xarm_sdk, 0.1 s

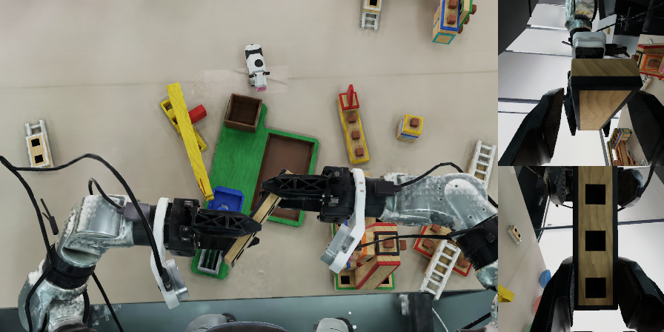R 249 -23 300, 8 100 2, 7 -2 100, 31. L 193 1 303, -12 -99 -3, -9 4 -99, 51. Camera 78 5 928, 31 -1 -95, -2 -100 0
right.set_servo_cartesian([248.8, -23.5, 299.7, 89.1, -4.0, 175.4])
right.set_gripper_position(324)
left.set_servo_cartesian([192.7, 1.4, 302.7, -91.8, -5.6, 173.5])
left.set_gripper_position(530)

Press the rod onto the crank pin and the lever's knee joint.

right.set_servo_cartesian([248.8, -23.4, 299.6, 89.1, -4.0, 175.4])
right.set_gripper_position(0)
left.set_servo_cartesian([192.6, -0.6, 301.2, -91.9, -5.3, 173.6])
left.set_gripper_position(533)
